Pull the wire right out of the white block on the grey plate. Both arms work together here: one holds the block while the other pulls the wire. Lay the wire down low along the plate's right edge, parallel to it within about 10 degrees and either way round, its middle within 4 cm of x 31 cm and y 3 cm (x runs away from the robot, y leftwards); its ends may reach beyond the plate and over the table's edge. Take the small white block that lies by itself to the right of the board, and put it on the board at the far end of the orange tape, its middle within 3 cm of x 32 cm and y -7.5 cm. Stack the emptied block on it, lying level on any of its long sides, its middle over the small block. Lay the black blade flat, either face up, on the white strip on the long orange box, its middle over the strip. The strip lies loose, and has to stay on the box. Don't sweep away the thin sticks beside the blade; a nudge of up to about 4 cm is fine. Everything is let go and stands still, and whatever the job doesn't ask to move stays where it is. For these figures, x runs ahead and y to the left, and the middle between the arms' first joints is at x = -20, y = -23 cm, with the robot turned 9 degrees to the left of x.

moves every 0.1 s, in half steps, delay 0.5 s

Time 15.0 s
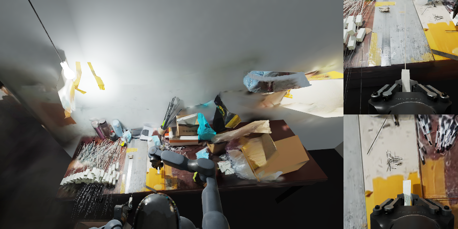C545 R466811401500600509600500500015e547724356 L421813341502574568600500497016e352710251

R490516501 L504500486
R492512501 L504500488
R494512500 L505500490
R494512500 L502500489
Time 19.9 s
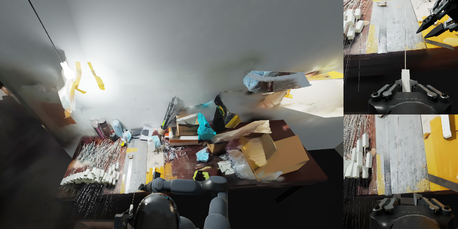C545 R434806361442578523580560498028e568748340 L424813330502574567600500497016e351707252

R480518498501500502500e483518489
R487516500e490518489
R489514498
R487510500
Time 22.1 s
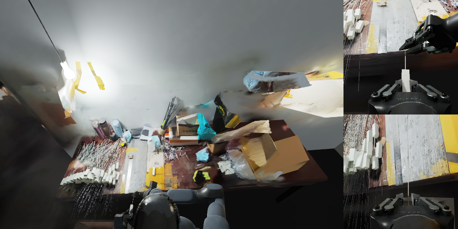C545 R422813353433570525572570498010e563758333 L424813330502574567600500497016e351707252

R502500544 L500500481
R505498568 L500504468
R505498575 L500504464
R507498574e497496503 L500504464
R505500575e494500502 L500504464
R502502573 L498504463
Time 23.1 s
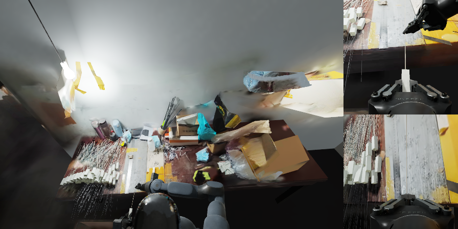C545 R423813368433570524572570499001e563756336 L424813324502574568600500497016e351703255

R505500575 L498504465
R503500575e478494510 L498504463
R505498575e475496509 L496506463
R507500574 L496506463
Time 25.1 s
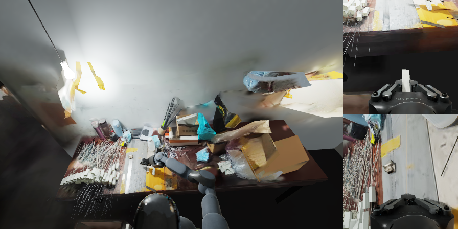C545 R426813417433570525572570498001e549745346 L423813301502574567600500497016e351701258

hold
hold
hold
hold
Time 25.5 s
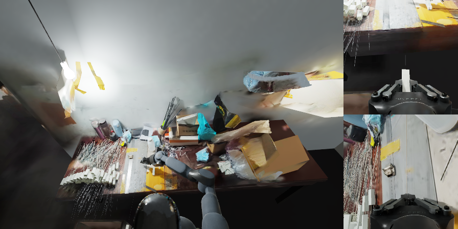C545 R426813419433570525572569498001e548744347 L423813301502574567600500497016e351701257

hold
R510512499499494496500
R518522498498490494500
R520520504500492494500
R516518503500494494500
R511516500501496496500e498482511
R509516501501496497500e498480511
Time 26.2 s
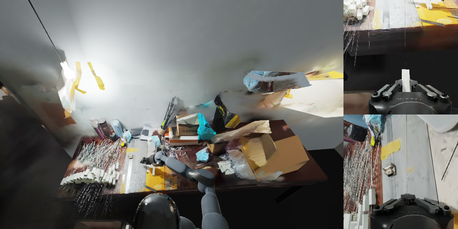C545 R426813418433570524572569499001e548744348 L423814300502574567600500497016e351701257

R510514503501496496500
R510512505
R504510501499498498500
R506514498499496498500
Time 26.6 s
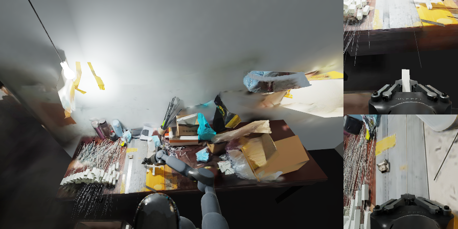C545 R428817417434573519574567503001e548742348 L423814300502574567600500497016e351701257

R506512500e497484510
R505506502e499482509
R506500504
R504500505
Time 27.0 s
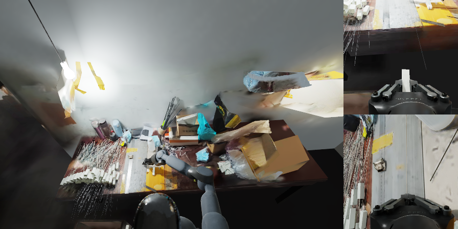C545 R430819418435574518575565504001e547739350 L423814300502574567600500497016e351701257

R503502503
hold
hold
hold
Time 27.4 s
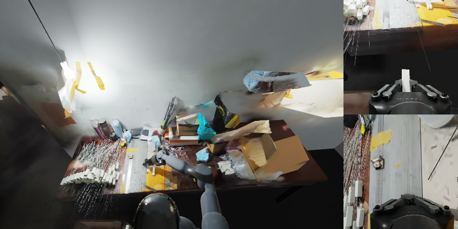C545 R430821417435574516576565506001e546738351 L423814300502574567600500497016e351701257

R500500500499500498514
R500500500499500498511
R500500500500500500508
hold
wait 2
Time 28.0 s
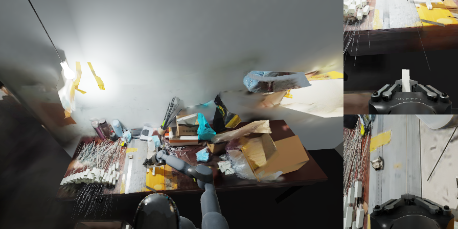C545 R430821417435574517576565505002e546737351 L423814300502574567600500497016e351701257

hold
R511480496 L500500506
R521460493502498499500 L501500515
R529442486506486494500 L504496528
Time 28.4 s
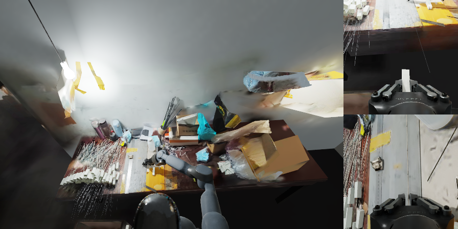C545 R430821418435574517576565505011e547737351 L423814300502574567600500497016e351701257

R529436473511476488500 L504494537
R515458482507484491500 L504494528
R514474474507482491500e517454513 L504494535
R524478458510472486500e520444516 L504496543
R527472455513468483519 L505492557
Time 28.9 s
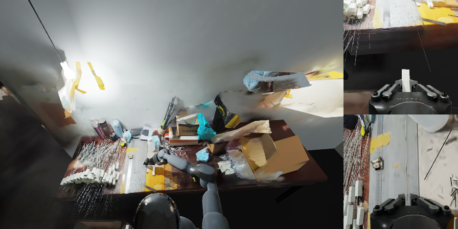C545 R434817416436576516577563507011e551735352 L422814301502575566600500497016e351701257

R523480450513468483519 L506492559
R522494442513468483513 L506492561
R523498445513470483500e508442512 L506492559
R522500442511470483500e502434512 L505492557
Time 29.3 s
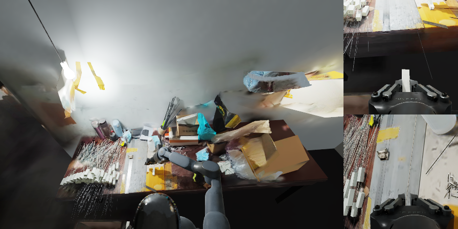C545 R439809411441580511580556522011e557727354 L422814307502575566600500497016e351701258

R521498444513468483500 L505492557
R522502442513468483500 L504492560
R522504442511468483500 L504492560
R523504443511468483500e486438507 L503492558
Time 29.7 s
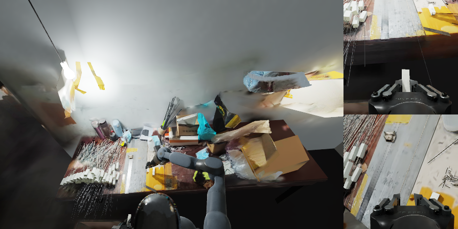C545 R445807401449586507578543545029e560718356 L423814317502575566600500497016e351702257

R521504444511468483500e479434507 L501492559
R521506444513468483500 L501492559
R522510442513468483500 L501492559e513552470
R520510442511470483500e467448503 L502494554e516552473
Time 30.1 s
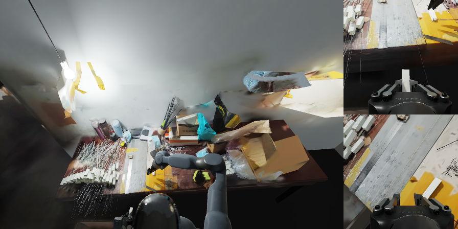C545 R450808390459591505571529565029e560708357 L424814328502575566600500497016e351706253

R518508449510474486500e463444502 L499494547
R513504466509480489500 L500494536
R511504471504486492500 L498494526
R509504476503492497500 L500496517
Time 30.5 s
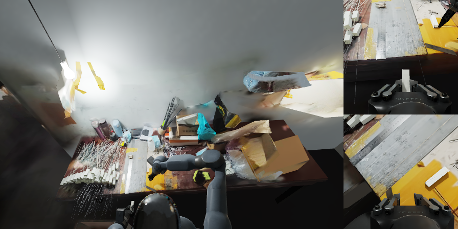C545 R455809379470595505557514581029e557698359 L425813338502575566600500497016e353713249

R508504480503494497500e472456497 L501496515
R507504483e465450495 L500496513
R505498490503496497500 L500496511
R506502487 L501496508
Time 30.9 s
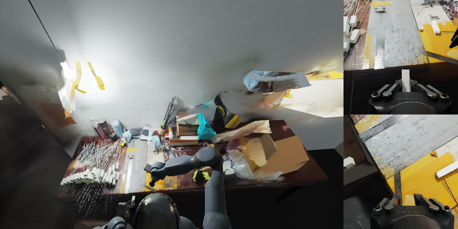C545 R458811370478597506544504590029e552690359 L425813345502575566600500497016e355721245

R504502486501496497500 L501496508
R504502488e484478497 L501496508
R505502490502496499500e482476496 L501498510
R502500493 L501498508
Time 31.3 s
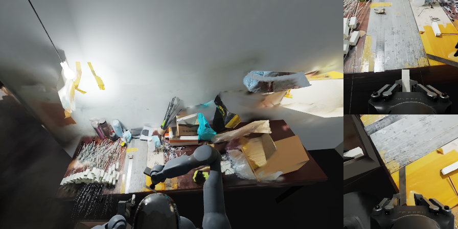C545 R459812367479598507541502591029e548684359 L425813347502575567600500497016e356723245

R501500496 L499498504
hold
hold
hold
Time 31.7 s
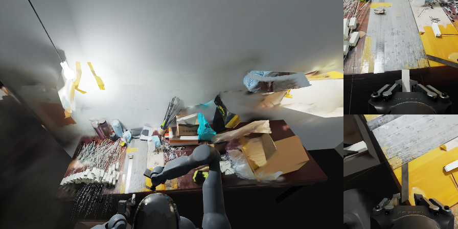C545 R461812364480598508540501592029e546682358 L425813348502574567600500497016e356724245

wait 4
R483506506
R469514513
R464520517
R470520517
R476518515
R479516514
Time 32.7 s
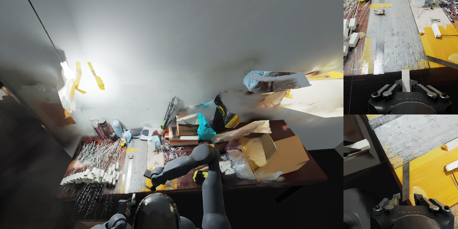C545 R460812364480598508539500592029e544681358 L425813349502574567600500497016e356725245

R482512510
R490506508
R495508504
R497512503
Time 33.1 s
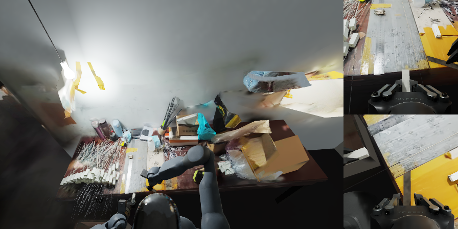C545 R454816366480598508538500592029e539684359 L425813349502574567600500497016e356725245

R498514501
R499512503
R499508503
R501508502
